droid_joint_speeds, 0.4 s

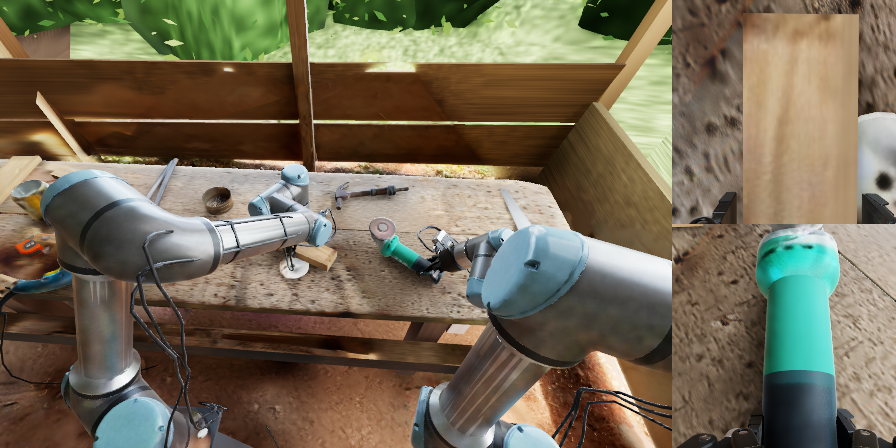R joints 69 -76 134 -155 -61 106, 506 -267 28, 28 41 -87, 82 -57 0, 52. L joints 58 -60 98 -122 -91 -99, 571 147 19, -9 4 -99, -91 39 10, 88. Camera -47 -17 890, 64 4 -77, 6 -100 0

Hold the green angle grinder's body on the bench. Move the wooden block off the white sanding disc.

[0.00, 0.00, 0.00, 0.00, 0.00, 0.00, 0.86, 0.00, 0.00, 0.00, -0.01, 0.00, 0.00, 0.05]
